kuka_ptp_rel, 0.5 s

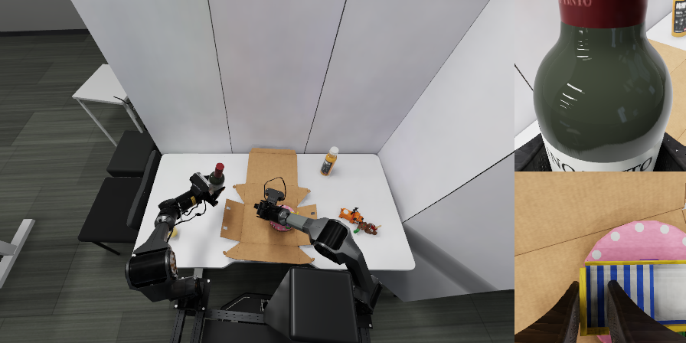R joints 56 126 -89 -30 56 90, 332 1 61, 38 -16 -91, -33 -94 2, 18. L joints 13 83 -40 85 -46 -43, 374 233 230, 73 -55 -41, -67 -70 -24, 60. Camera -83 47 1022, 55 3 -84, 3 -100 -1

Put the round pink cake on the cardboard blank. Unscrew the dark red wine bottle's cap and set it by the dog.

R: PTP_REL {A1 1.00, A2 -7.95, A3 0.28, A4 4.74, A5 4.05, A6 -1.12}
R: GRIP(25.8)
L: GRIP(19.6)
